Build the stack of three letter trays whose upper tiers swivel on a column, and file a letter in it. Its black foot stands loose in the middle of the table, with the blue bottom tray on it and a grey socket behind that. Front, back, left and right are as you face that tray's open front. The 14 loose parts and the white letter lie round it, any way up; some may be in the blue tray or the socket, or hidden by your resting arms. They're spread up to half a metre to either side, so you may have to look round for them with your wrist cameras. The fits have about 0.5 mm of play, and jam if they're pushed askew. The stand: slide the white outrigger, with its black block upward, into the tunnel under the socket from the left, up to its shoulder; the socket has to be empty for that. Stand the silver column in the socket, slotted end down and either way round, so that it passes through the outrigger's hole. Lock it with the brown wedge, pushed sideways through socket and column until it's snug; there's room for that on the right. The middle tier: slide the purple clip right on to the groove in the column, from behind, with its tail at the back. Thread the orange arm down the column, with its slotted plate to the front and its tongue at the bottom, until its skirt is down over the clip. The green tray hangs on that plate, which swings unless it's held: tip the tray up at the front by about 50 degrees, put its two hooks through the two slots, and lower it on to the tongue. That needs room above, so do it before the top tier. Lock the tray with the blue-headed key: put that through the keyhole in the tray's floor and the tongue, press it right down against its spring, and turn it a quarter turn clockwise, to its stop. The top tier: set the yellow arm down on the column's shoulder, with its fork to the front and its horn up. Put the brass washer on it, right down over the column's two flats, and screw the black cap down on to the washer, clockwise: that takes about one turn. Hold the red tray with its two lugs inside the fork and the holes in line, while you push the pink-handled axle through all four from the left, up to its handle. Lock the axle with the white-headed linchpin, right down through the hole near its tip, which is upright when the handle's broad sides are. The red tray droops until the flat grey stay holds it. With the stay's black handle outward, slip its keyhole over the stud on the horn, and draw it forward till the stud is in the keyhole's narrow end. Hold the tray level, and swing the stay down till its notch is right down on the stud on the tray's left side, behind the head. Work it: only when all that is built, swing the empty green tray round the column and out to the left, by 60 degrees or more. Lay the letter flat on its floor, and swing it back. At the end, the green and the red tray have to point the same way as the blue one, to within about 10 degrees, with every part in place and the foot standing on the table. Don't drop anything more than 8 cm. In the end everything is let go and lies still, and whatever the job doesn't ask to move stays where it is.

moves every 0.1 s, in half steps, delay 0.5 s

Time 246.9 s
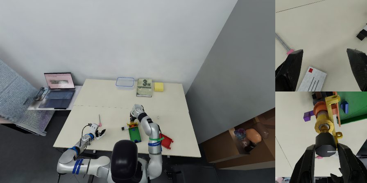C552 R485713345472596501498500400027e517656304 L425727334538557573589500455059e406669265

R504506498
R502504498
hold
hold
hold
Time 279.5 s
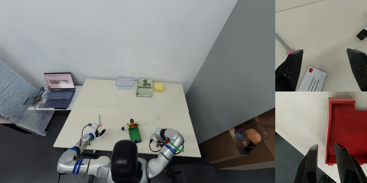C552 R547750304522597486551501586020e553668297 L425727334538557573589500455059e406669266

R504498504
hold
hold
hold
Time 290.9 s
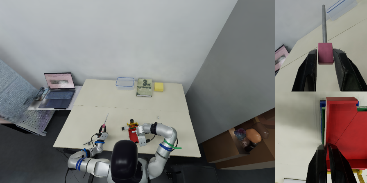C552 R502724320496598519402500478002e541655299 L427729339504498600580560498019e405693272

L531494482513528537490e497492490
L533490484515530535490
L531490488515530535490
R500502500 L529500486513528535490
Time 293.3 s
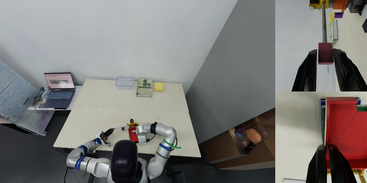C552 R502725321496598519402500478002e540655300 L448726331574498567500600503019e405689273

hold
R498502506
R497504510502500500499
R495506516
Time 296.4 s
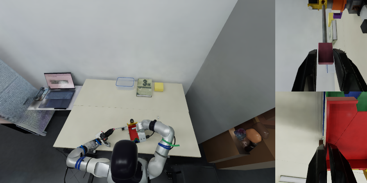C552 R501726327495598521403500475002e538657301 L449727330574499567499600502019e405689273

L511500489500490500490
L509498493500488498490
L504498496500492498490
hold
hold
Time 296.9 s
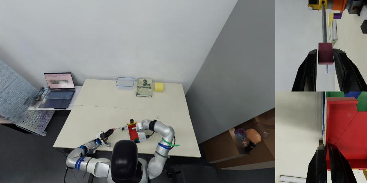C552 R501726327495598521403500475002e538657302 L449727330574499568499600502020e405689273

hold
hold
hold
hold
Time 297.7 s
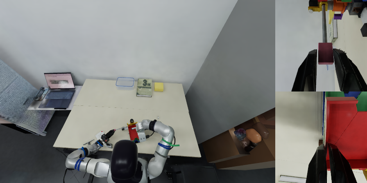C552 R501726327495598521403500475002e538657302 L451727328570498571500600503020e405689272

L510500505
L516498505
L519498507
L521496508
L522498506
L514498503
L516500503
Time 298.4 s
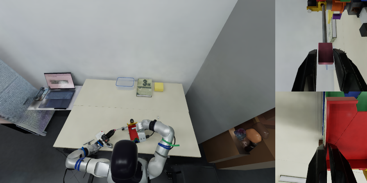C552 R501726327495598521403500475002e538657302 L451727329570500572499600502020e405689272

L518500505
L516500503
L508500503
L504502500
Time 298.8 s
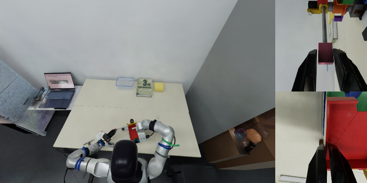C552 R501726327495598521403501475002e538657302 L454727330570499572500600502020e405690272

L504502500
L504502500
hold
hold
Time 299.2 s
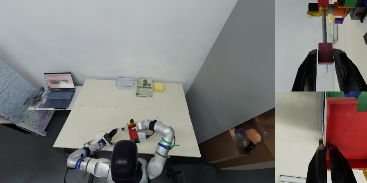C552 R501726327495598521403500474002e538657302 L456727330570498572500600502020e405691273

hold
hold
hold
L514500505
L527500508
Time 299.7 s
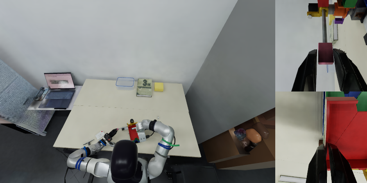C552 R501726327495598521403500474002e538657302 L456727330570498572500600502020e405691273

L533500509
L530498506498500502490
L524498506
L516498503
L514500503
L514500503
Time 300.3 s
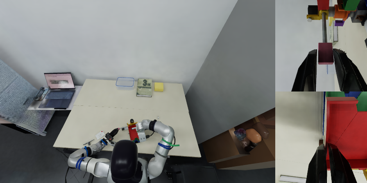C552 R501726327495598521403501475002e538657302 L459727331570498572500600502020e406692274

L518500503
L518500503500502502490
L516498503
L510498501
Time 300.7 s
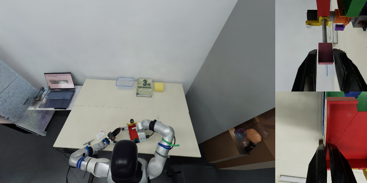C552 R501726327495598521403500475002e538657302 L463727332570499572500600501020e406694275

L504500500
hold
hold
hold
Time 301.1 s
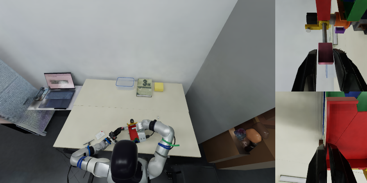C552 R501726327495598521403500475002e538657302 L465727333570500571500600501020e407695275

hold
L514500503
L526500506
L531500508
L528500506
L528498504502502500490
L518500499
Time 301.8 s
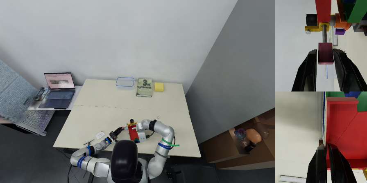C552 R501726327495598521403500475002e538657302 L466727333570500571499600501020e407696276

L514500499
L514500501
L520500502
L520500502
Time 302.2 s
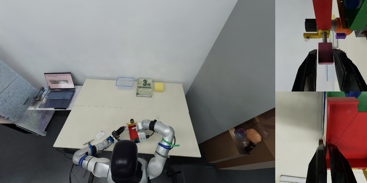C552 R501726327495598521403500475002e538657301 L471727335570500571499600501019e409699278

L516500501
L510500499
L506500496
L504500496
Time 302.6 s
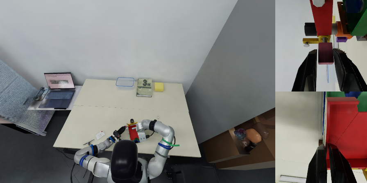C552 R501726327495598521403500475002e538657302 L473727336570499571499600502019e410701279

L504500496
L504500496
L504500498
L504500498
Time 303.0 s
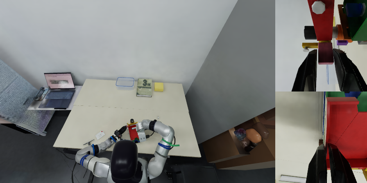C552 R501726327495598521403501475002e538657302 L475727336570499571499600502019e410702279

L504500498
L502498498
hold
L502498498500502498514
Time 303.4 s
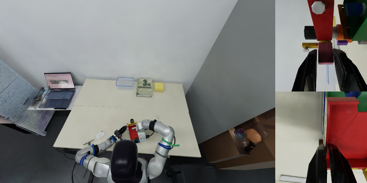C552 R501726327495598521403501475002e538657302 L475727336570499571499600502019e410702279

L502498498500502498513
L502500498500502498511
R504502500 L494496506
R504500500 L494496506
L496496504
L496498504
L498498502
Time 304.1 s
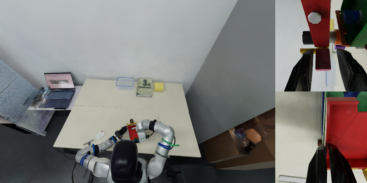C552 R500726327494598521403500474002e538657302 L476727335572501570499600500030e411702280

hold
hold
hold
L485500487
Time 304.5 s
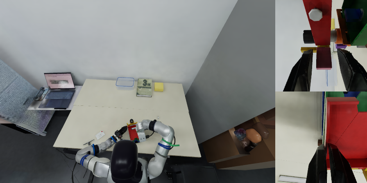C552 R501726327494598521403500474002e538657302 L476727335571499570499600501031e411702280

L472500472
L463500463498498498500
L465496461497496492500
L464490469493486483500
L464484477490478473500
L461482485486472469500
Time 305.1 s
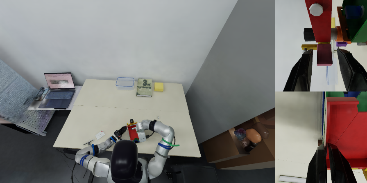C552 R501726327494598521403500474002e538657302 L474727335570499571499600502031e410701279

L459482487484470469500
L459482487484468469500
L459484485484468469500
L459486485484468469500
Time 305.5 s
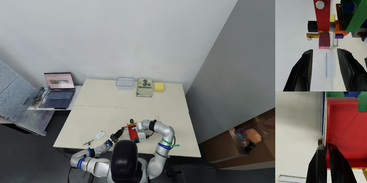C552 R501726327494598521403500474002e538657302 L467726329567497574504600500031e407697273

L457490485484470469500
L457494483484470467500
L457500483486470467500
L457504481487470465500
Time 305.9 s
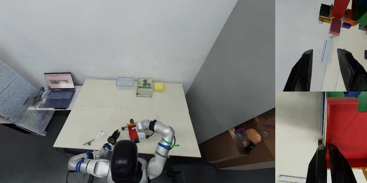C552 R501726327494598521403500474002e538657301 L460723326552492585523597495031e405696269

L457508479486470467500
L457512479487470465510e500506470
L457512479487468465510e500508468
L455512479487468465508
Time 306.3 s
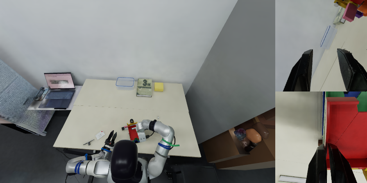C552 R501726327495598521403500474002e538657301 L453721324533491594541591494031e405694265

L455510481489470465500
L454516476489472463500
L452520474489472463500
L446526472487472463500
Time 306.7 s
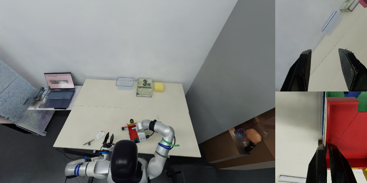C552 R501726327495598521403500474002e538657301 L446721321516493598556583497035e404694262

L444528472489474463500e503494462
L442532472489474461500e503494458
L442528474493474461500
L444528478495474460500
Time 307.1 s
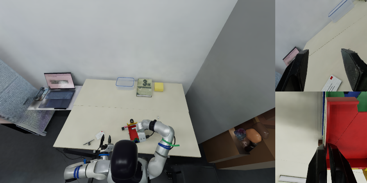C552 R501726327495598521403500474002e538657301 L437723318494497600574567506043e405695257

L442536472491474459500
L440546467489474459500
L438552465489476459500e508502469
L436558465489476459500e509506467
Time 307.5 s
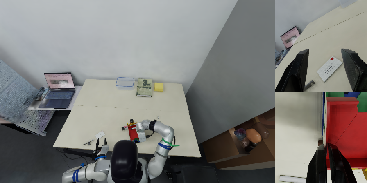C552 R501726327495598521403500474002e538657301 L427727313478506597584551516043e405693252

L438558467491476463500
L456542477494484473500
L462542473492486477500
L468540474490488479500
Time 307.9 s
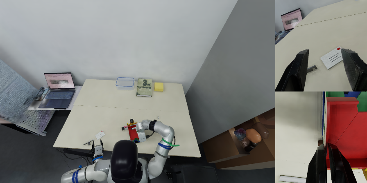C552 R501726327495598521403500474002e538657301 L417732310467515593591531527043e405692250

L466542471490486479500
L472536472491488483500
L480528474493492487500
L484526479493494489500
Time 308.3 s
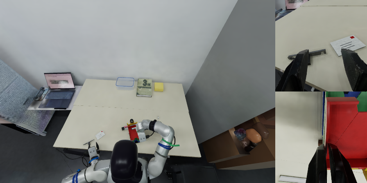C552 R501726327495598521403500474002e538657301 L408739306460524588592514537043e406693246

L486524479493494491500
L486524477491494491500
L486524477493494491500
L486524477493494491500
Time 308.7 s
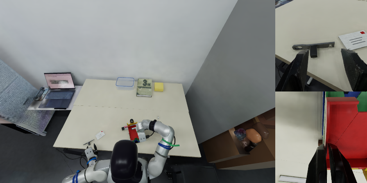C552 R501726327495598521403500474002e538657301 L403743304458530585590506543043e407694245

L486522479492494493500
L491518481492496495500
L495514482494498498500
L497512484494498500500
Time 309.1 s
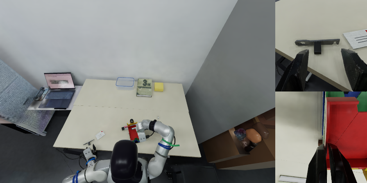C552 R501726327495598521403500474002e538657301 L401745303458533584589501545043e407694245

L497510484494498500500
L499512484494498500500
L499512484494500500500
L499510488
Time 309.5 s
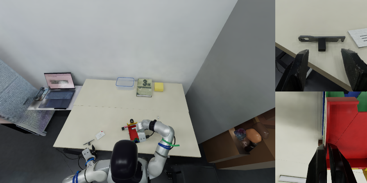C552 R501726327495598521403500474002e538657301 L399747303457536583588499547043e407694245

L499506490
L500502496
hold
hold
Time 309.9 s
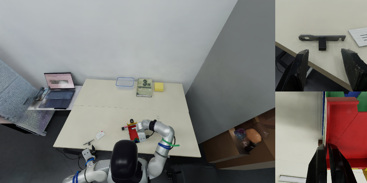C552 R501726327495598521403500474002e538657301 L399748302457536583588499547043e407694245

hold
L493506514502500500486
L488512525502500500486
L484516529502500500492
